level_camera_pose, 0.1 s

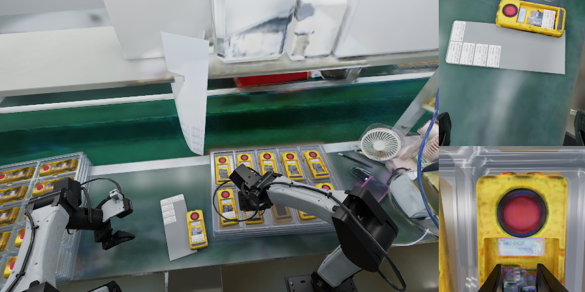R 89 777 388, -3 95 32, 100 1 9, 26. L -304 680 283, 56 79 24, 40 -1 -91, 94. Camera 847, -3 76 65, 100 3 0
R522694347497595532600501509026 L424670321556579524540499409094

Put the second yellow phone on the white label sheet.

R522695348498595532600499508048 L424670321556579524540499409095
